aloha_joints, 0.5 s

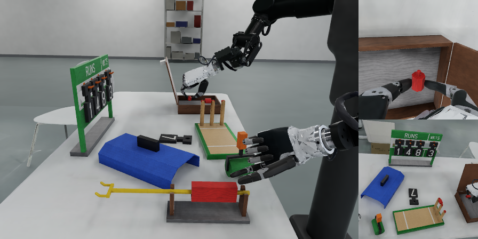R joints 71 -32 -27 77 -83 -15 -38, 496 -271 56, 22 -12 -97, 97 16 20, 14, tips -1 108 196, -2 157 203, -11 117 143, -31 122 144, -48 130 145. L joints -34 70 -1 -97 -148 5 25, 355 354 83, 79 32 -52, 9 -90 -42, 69, tips 25 85 198, 27 179 208, 31 119 145, 49 121 142, 66 128 140. Camera 427 808 370, 10 -93 -36, -99 -11 1
[-0.588, 1.215, -0.024, -1.701, -2.581, 0.084, 0.441, 0.73, 0.025, 0.085, 0.198, 0.027, 0.179, 0.208, 0.031, 0.119, 0.145, 0.049, 0.121, 0.142, 0.066, 0.128, 0.140, 1.245, -0.563, -0.467, 1.338, -1.451, -0.259, -0.667, 0.15, -0.001, 0.108, 0.196, -0.002, 0.157, 0.203, -0.011, 0.117, 0.143, -0.031, 0.122, 0.144, -0.048, 0.130, 0.145]

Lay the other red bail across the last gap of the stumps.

[-0.588, 1.215, -0.024, -1.701, -2.581, 0.084, 0.441, 0.75, 0.025, 0.085, 0.198, 0.027, 0.178, 0.208, 0.031, 0.119, 0.145, 0.049, 0.121, 0.142, 0.066, 0.128, 0.140, 1.348, -0.619, -0.532, 1.446, -1.445, -0.252, -0.653, 0.05, -0.001, 0.108, 0.196, -0.002, 0.157, 0.203, -0.011, 0.117, 0.143, -0.031, 0.122, 0.144, -0.048, 0.130, 0.145]
